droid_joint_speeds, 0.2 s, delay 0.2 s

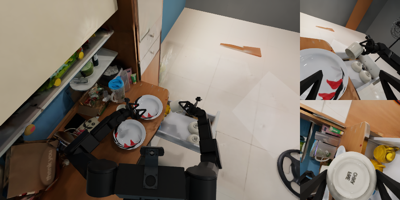R joints -32 22 15 -62 -87 8 51, 598 -194 86, 60 74 -28, 17 -47 -86, 81. L joints 35 -40 -47 93 80 -11 -19, 500 98 172, 56 -82 -16, -69 -56 47, 99. Camera -141 -5 1199, 57 4 -82, 7 -100 0

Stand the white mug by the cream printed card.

[0.12, -0.21, -0.26, -0.19, -0.46, -0.15, 0.01, 0.60, -0.02, 0.30, 0.03, -0.24, 0.03, -0.26, 0.22, 0.00]
